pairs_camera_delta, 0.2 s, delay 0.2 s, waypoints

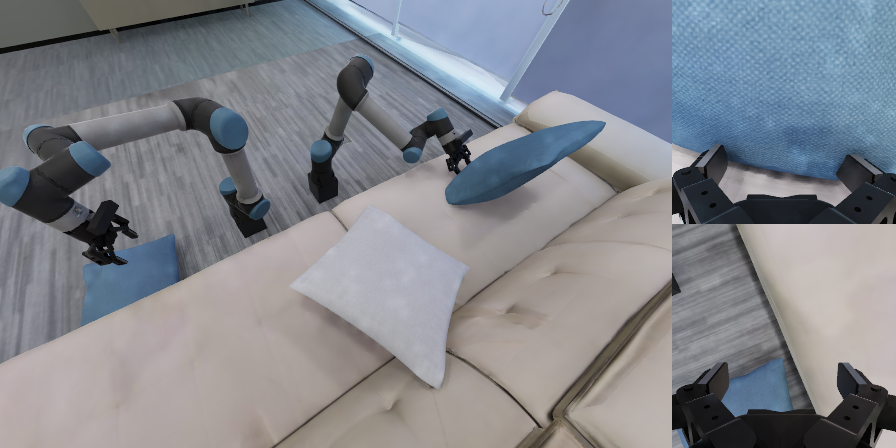R -630 76 725, 16 56 81, 14 80 -58, 85. L 597 -250 1105, 56 80 22, -70 60 -39, 85. Camera 1243, 0 -53 -85

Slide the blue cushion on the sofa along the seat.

R: position x=-183 y=+48 z=+51 rotation rx=+2.1 ry=-9.4 rz=-10.6 grip=-1 | L: position x=+60 y=+38 z=-22 rotation rx=+0.2 ry=-0.2 rz=-0.1 grip=-1
